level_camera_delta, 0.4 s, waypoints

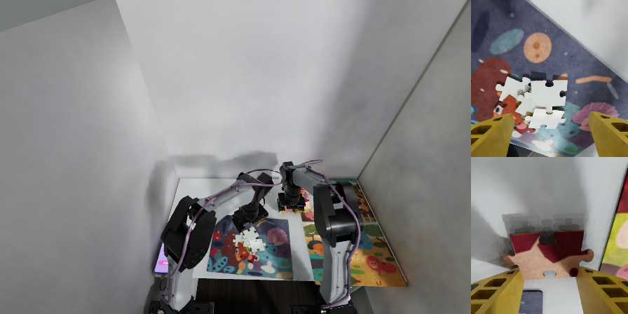R 213 805 466, 4 100 -4, 100 -4 -2, 49. L 37 747 379, 2 100 0, 86 -2 51, 72. Camera 821, -2 71 71, 100 3 0

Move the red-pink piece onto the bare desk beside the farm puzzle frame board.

R500500500500500500495 L499503500499500501501
